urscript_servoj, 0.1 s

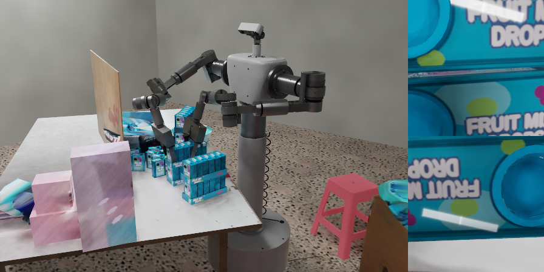R joints -24 93 37 -51 59 111 -130, 478 -103 159, -27 2 -96, 9 100 0, 94. L joints 1 113 14 -85 -75 76 -106, 369 -96 156, 24 -9 -97, -10 -99 7, 94. Camera 1334 1479 922, -53 -78 -34, -83 56 0
servoj([-0.4247, 1.6303, 0.6436, -0.8944, 1.0257, 1.9362, -2.2611]) # right
rq_move(0) # right
servoj([0.0093, 1.9772, 0.2525, -1.4826, -1.3176, 1.3178, -1.8587]) # left
rq_move(0) # left

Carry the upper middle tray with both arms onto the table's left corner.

servoj([-0.4307, 1.6308, 0.6389, -0.8943, 1.0204, 1.9280, -2.2625]) # right
rq_move(2) # right
servoj([0.0197, 1.9802, 0.2596, -1.4756, -1.3094, 1.3185, -1.8595]) # left
